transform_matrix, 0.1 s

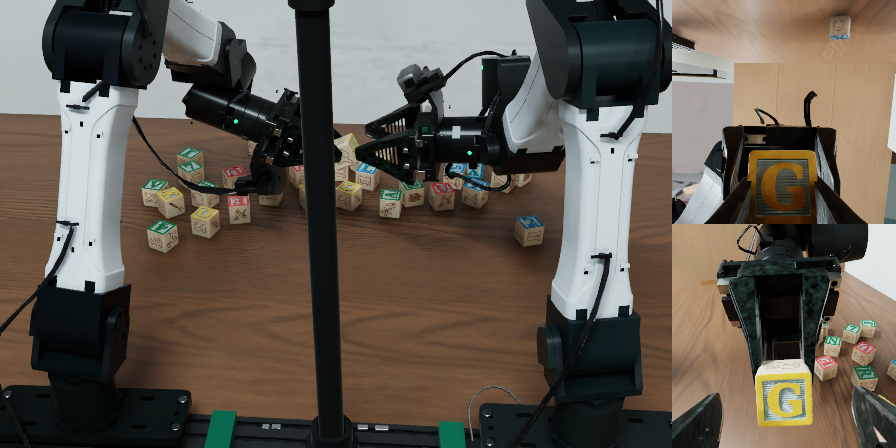R 349 -24 187, 14 98 -13, 99 -14 -2, 67. L 353 21 172, -14 -95 -28, 99 -14 -2, 30. Camera -615 -44 695, 83 5 -55, 7 -100 0
right matrix: 0.034 0.989 0.141 0.349 0.126 -0.144 0.981 -0.024 0.991 -0.016 -0.129 0.187; gripper: 0.067
left matrix: 0.018 0.990 -0.139 0.353 0.285 -0.138 -0.948 0.021 -0.958 -0.022 -0.285 0.172; gripper: 0.030

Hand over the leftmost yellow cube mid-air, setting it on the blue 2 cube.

right matrix: 0.047 0.987 0.152 0.351 0.127 -0.156 0.979 -0.016 0.991 -0.026 -0.133 0.178
left matrix: 0.019 0.990 -0.138 0.353 0.286 -0.138 -0.948 0.021 -0.958 -0.022 -0.286 0.172; gripper: 0.019
